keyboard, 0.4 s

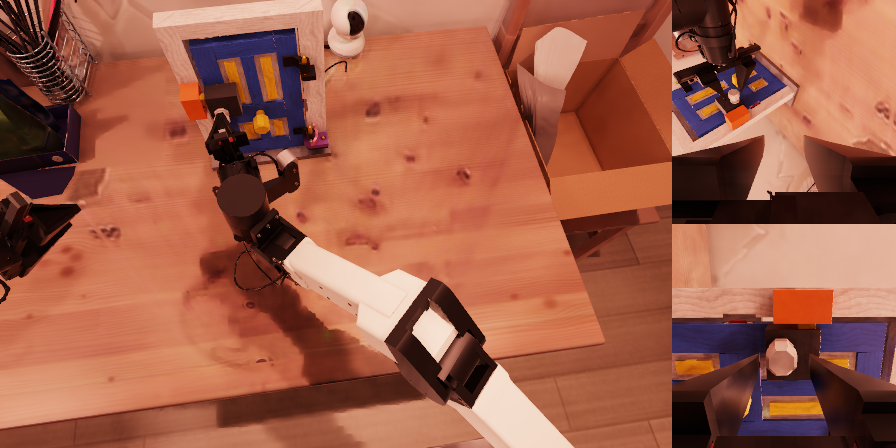R -176 567 417, -32 -1 95, 0 -100 -1, 41. L -348 510 231, 40 61 69, -64 72 -27, 36. Camera 752, 0 91 40, 100 0 0

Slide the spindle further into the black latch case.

R> a1 w4 x41
